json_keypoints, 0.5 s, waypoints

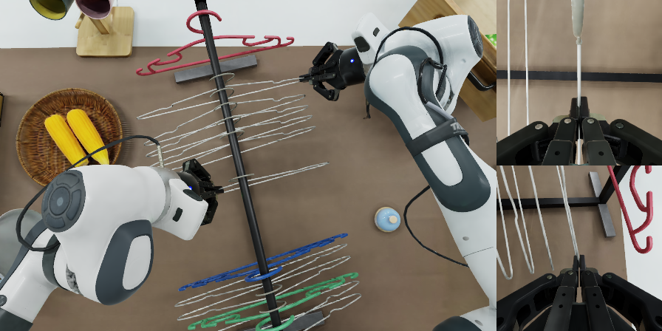R 792 -138 160, 15 65 -75, 98 2 21, 4. L 524 71 204, 10 -42 -90, -97 -24 0, 3. Camera 467 2 874, 16 0 -99, -2 -100 0
{"right": {"points": [773.7, -215.5, 249.2, 779.9, -137.8, 157.2, 803.3, -137.4, 162.2]}, "left": {"points": [511.5, 120.8, 312.5, 512.3, 67.7, 204.3, 535.0, 73.3, 204.2]}}

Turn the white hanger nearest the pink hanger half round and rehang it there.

{"right": {"points": [776.4, -224.6, 257.6, 784.8, -146.7, 166.2, 804.5, -146.3, 170.5]}, "left": {"points": [511.0, 121.3, 313.4, 504.7, 66.4, 205.3, 541.1, 75.4, 205.1]}}
